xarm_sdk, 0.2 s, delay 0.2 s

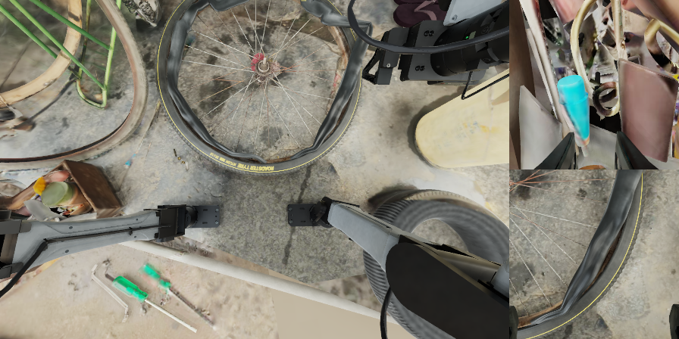R 274 -256 304, 45 0 -89, -2 -100 0, 98. L -2 584 125, 0 -1 -100, 80 59 -1, 28. Camera 55 1 561, 17 -1 -98, -1 -100 1
right.set_servo_cartesian([274.3, -256.4, 303.8, -179.8, -26.6, -1.0])
right.set_gripper_position(850)
left.set_servo_cartesian([-1.6, 583.6, 124.6, -179.4, 0.5, 126.5])
left.set_gripper_position(239)

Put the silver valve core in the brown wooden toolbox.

right.set_servo_cartesian([274.3, -256.3, 303.8, -179.8, -26.6, -1.0])
left.set_servo_cartesian([30.4, 532.0, 190.2, -182.5, -5.1, 110.5])
left.set_gripper_position(227)
